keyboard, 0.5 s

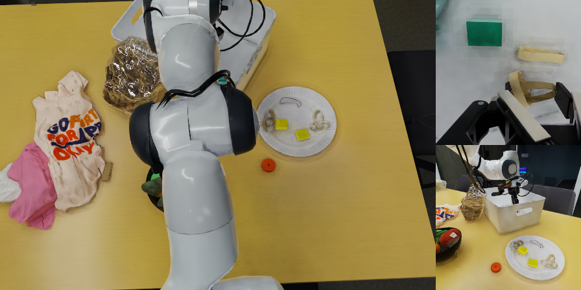R -35 970 784, 7 99 11, -67 -3 75, 53. Camera 1014, 0 92 40, 100 0 0

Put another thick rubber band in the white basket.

> r1 x40
